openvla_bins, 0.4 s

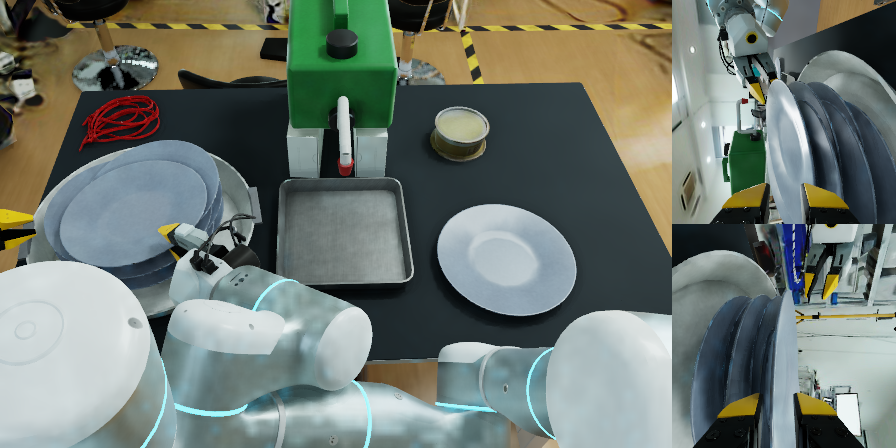R -263 24 891, -76 -23 61, -25 -76 -60, 24. L -484 4 884, 88 -17 45, -22 68 70, 23. Camera 845, 1 -63 -78

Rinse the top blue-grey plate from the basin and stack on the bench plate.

128 128 128 128 127 127 0 128 128 128 128 128 128 53
